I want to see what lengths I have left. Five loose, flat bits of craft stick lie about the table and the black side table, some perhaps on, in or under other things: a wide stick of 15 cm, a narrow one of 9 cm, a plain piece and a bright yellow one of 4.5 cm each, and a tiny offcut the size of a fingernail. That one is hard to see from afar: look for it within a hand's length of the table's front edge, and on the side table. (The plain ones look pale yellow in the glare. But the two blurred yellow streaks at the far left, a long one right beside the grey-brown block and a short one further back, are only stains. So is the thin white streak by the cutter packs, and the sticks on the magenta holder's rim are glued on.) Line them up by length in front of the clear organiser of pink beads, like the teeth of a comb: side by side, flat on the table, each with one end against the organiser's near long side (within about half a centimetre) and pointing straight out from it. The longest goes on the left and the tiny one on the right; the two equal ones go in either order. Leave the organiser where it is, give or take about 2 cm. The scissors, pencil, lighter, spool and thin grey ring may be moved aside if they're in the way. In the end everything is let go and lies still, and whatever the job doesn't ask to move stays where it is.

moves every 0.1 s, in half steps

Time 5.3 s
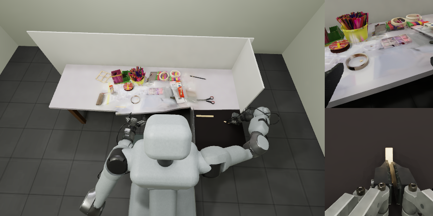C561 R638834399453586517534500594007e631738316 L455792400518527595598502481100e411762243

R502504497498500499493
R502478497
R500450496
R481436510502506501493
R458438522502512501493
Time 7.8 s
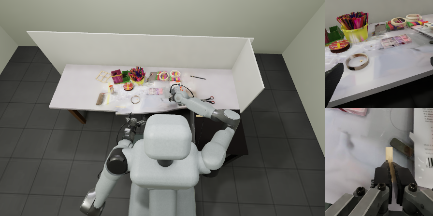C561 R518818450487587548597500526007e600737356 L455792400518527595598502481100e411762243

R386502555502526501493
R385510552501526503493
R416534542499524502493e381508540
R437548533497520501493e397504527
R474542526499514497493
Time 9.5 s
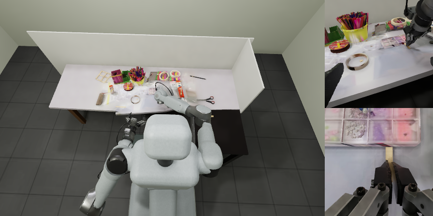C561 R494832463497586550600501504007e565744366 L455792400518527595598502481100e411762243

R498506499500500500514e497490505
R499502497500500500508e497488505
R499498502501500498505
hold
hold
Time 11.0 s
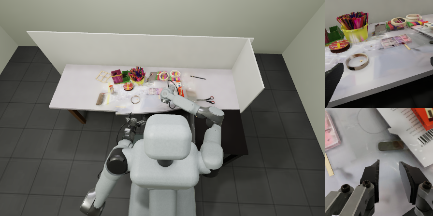C561 R524818449517589543591503458027e584743362 L455792400518527595598502481100e411762243

R608498447497544505500
R607500446495544504500
R606500447495544504500
R610498447497546505500
R610498447497546505500e568454481
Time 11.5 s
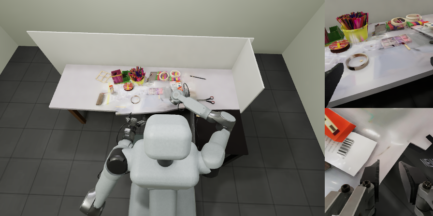C561 R553818435529591529564504424027e600742354 L455792400518527595598502481100e411762243

R614498449495544504500
R617492456497544501500
R616496453496546502500e560444474
R616496453496544502500
R618498454499544502500
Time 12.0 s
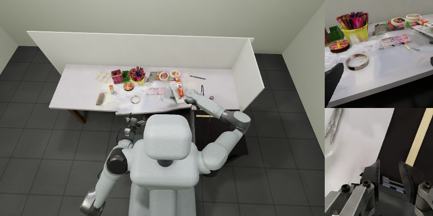C561 R583818422535593512527503404027e615730347 L455792400518527595598502481100e411762243

R614506449496546502500
R593522458496538502500
R577534470497532501500
R548534477499522502500
R533524486499516502500
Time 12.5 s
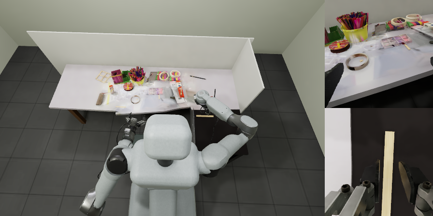C561 R601824413535594500499501400027e621729340 L455792400518527595598502481100e411762243

R515512494499508502500
R506504501
hold
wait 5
R499518497
R498536496
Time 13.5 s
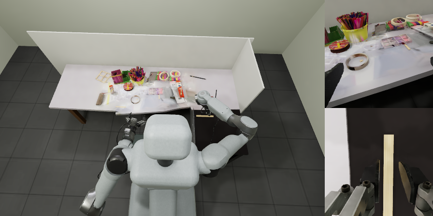C561 R603827413534594500496501400027e621731340 L455792400518527595598502481100e411762243

R498538495
R500528496
R501518498
R501514498
R500510500
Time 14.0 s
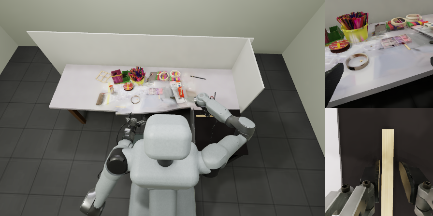C561 R603833412534594499496500400027e620733340 L455792400518527595598502481100e411762243

R500510500
R500506500500502500494
R500504500500502500494
R499504497500500500474
R500504496500500500477
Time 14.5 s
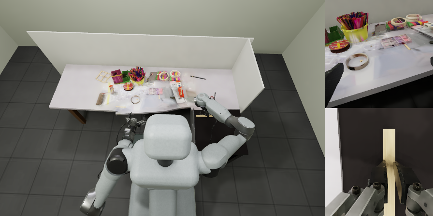C561 R603834413534594500496501400013e620734340 L455792400518527595598502481100e411762243

R500504496500500500487
R500502496498500499487
R500502496498500499487
R500476496
R500450496
R480438511503490502490
R460440519505480503490
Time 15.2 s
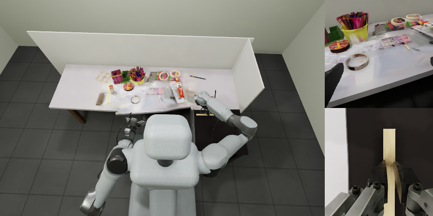C561 R600825413533594501500501400013e621731340 L455792400518527595598502481100e411762243

R422446525504466505490
R401450533506460506490
R383472537508456507490
R379490539508456507490
R378500537506458506490
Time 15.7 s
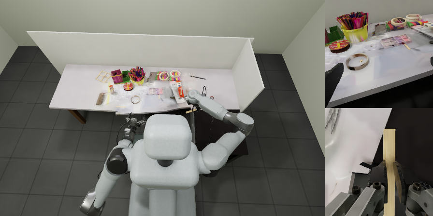C561 R573818422525595517536508407013e616730346 L455792400518527595598502481100e411762243

R379500539506458506490
R381498540506458506490
R383498540506458506490e457498540
R383498540506458506490e455498539
R387498542507458504490
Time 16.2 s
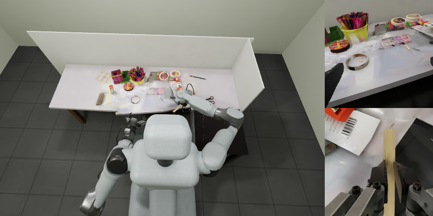C561 R541818433509595530568516428013e605731356 L455792400518527595598502481100e411762243

R385500541507458504490
R386500539506460506490
R387500542506460506490
R389500545507460504490
R389500545507460504490
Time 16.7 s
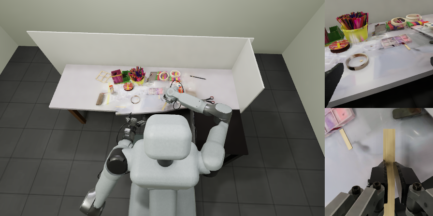C561 R509818443491593535589524461013e590733364 L455792400518527595598502481100e411762243

R390500544506460506490e433520522
R392506545506460506490e427524519
R390516541505462507490
R416532535504468505490
R444548530504474500490
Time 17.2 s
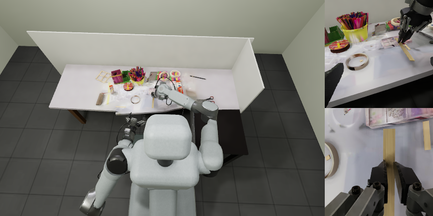C561 R481821453472590534595531496013e573736369 L455792400518527595598502481100e411762243

R474544522503484499490
R484534512500490500490
R498516508
R503506502
hold
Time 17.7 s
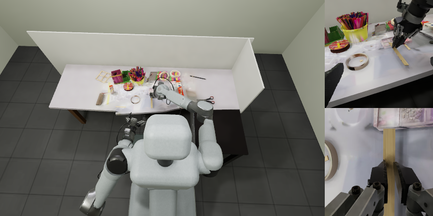C561 R477826455470590532595531503013e566737370 L455792400518527595598502481100e411762243

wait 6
R502512504
R504522505501498498490
R501524503
R497520501
R496512500
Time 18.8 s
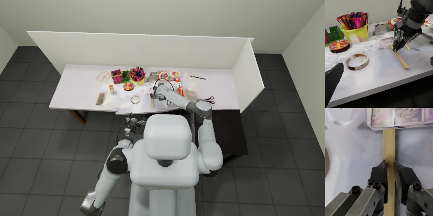C561 R478830456470590533595530504013e565737369 L455792400518527595598502481100e411762243

R497510498
R497504498499500502514e498490503
R497502498499500502508e500488504
R500496504503500499506
R497496505
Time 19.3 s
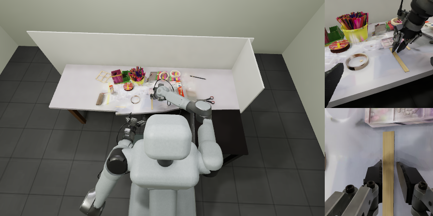C561 R478832456470590532595530504021e565736370 L455792400518527595598502481100e410762243

hold
hold
R497476501 L489508507494510506460
R497454501 L478516518491518511460
R516438495501500503540 L453522535488530521460
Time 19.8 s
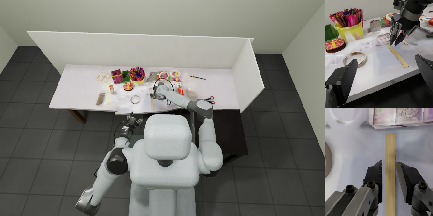C561 R478827455470590532595530504027e569734370 L454795402527533590595505470065e403760249

R537436484501500503540 L442534541481540526460
R573446465500500500540 L425534552481542533463
R590452447502498501540 L426538554479544534476
R605472440501498503536 L425540556479546534491
R605488436499498502523 L424538558480546532500
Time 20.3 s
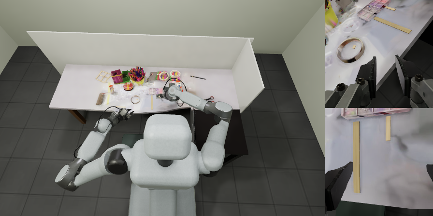C561 R502817445471590533595530503094e594729363 L439805412549559564570517431023e378747278

R604494435499498502509 L425542556478546531500
R606496431 L425542559477546533500
R609488433 L426540562478544531500
R606476434 L431534565479544529500
R605470436 L434532564479544529500
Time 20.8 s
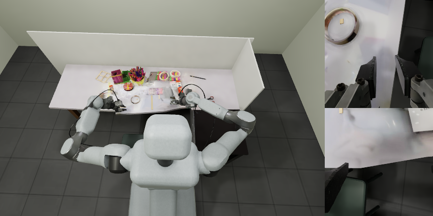C561 R532813429470590532595530503099e620723344 L422817423548584525526513404023e377744314

R606468438 L434522568480542528500
R591474446 L445522556480536523500
R574478455 L457524547484530521500e560464626
R547482469 L472522530488520514500e540462587
R531488481 L475518516491512511500
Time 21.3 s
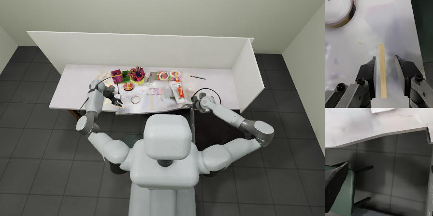C561 R552808418470590532595530504099e633717327 L412824433536593500496501400023e391740345

R512492491 L485510506496504507500
R504496498 L497504501
hold
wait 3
L496514502
L494526503
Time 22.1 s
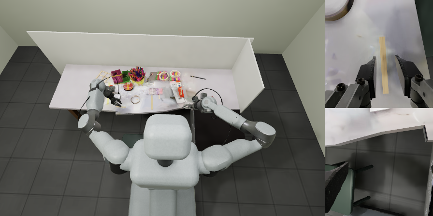C561 R553808418470590532595530504099e634716325 L410826434534594498495500400023e393739348

L495528502
L497520501
L498518499e501486510
L500516500e500484509
L490516497
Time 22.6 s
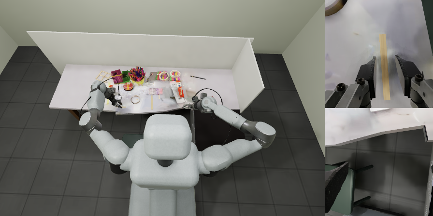C561 R553808418470590532595531504099e634716325 L410831434534594498495500400023e394738349

L494508499
L502508501
L503510502
L503512499e502490508
L501510498e501486507
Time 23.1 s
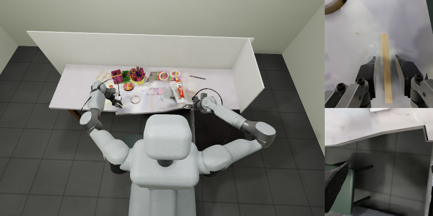C561 R553808418470590532595531504099e634716325 L411833435535594499495501400023e394738350

L500500500500500500500
L500500500
hold
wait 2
L498502499500500500493
L499504497497500501493
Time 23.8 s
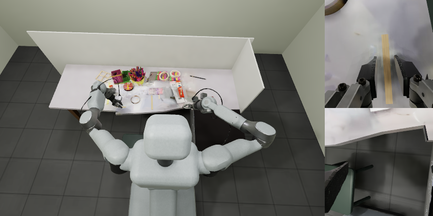C561 R553808418470590532595531504099e634716325 L411833435535594499495500400020e394737351

L499504497497500501479
L499504497500500500483
L500502500500500500492
L501502498500502500494
L501502498500502500494
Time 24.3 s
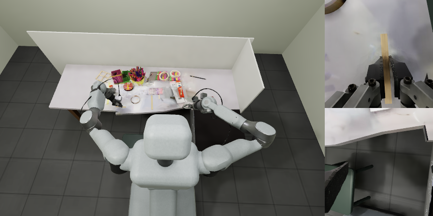C561 R553808418470590532595531504099e634716325 L411833435535594498495500400007e394736351

L501502498500500500494
L501476498
L499450497
L518442508500486500494
L542448519503470499494e464472475
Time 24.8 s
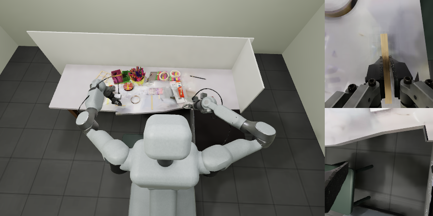C561 R553808418470590532595531504099e634716325 L413825436535594501505499400007e390734348

L574454524503458499494e464478470
L583458520499450502494
L606472523501448498494
L611490524501446498494
L612500522501446498494
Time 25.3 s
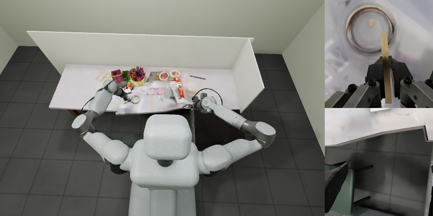C561 R553808418470590532595531504099e634716325 L435818443531594518552499415007e386732344

L617498525502446497494
L594504525498434508494e537308597
L587512524494416510494e569326606
L593516523490404513494e587382602
L591520522487394515494e603428598
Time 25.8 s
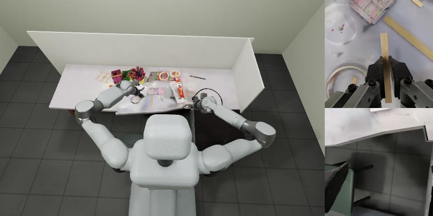C561 R553808418470590532595531504099e634716325 L461816452529590532578497437007e393715357

L596532517484390516494e624470598
L607544510482390515494e647504597
L600558497483404513494e646528583
L586566491485418510494e638544564
L560558488490448506494e598542537
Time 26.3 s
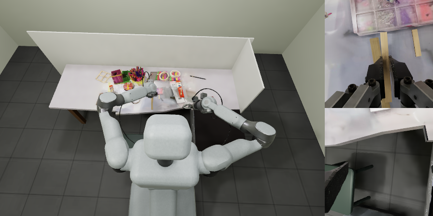C561 R553808418470590532595531504099e634716325 L482825456501594535600499499007e417716373

L531534502497478501494
L499510513502488501494
L504502505
L506498501
L503498502
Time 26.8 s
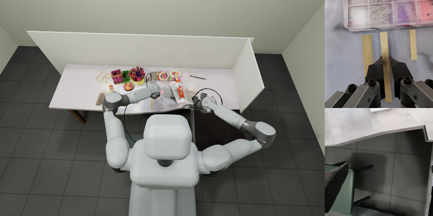C561 R553808418470590532595531504099e634716325 L483828457497594535600501506007e423720374

L504498500
L504498500
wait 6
L497514505
L494526510
L492526509
L493520505
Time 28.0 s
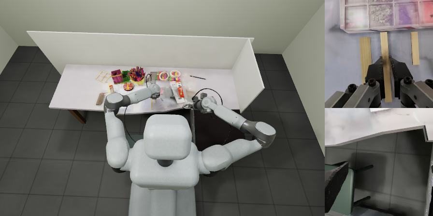C561 R553808418470590532595531504099e634716325 L483831458498594535600500507007e425721375

L496514502
L497510501
L496506500
L497502501
hold
L497502501
L497502501
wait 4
L498502499500500500514
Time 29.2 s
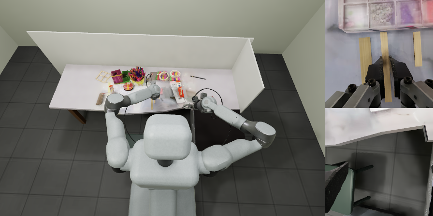C561 R553808418470590532595531504099e634716325 L483833459498594535600500506008e425722375

L498502499500500500509
L498502499500500500507
hold
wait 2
L499488497
L499476497
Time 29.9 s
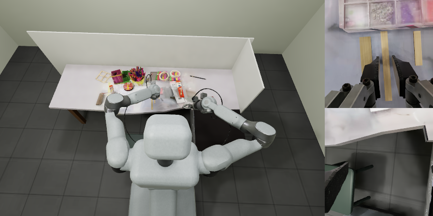C561 R553808418470590532595531504099e634716325 L483832458498594535600500506015e425722374

L490478497500500500510
L483486497501500498510
L473492491501500498507
L467492488
L479500493
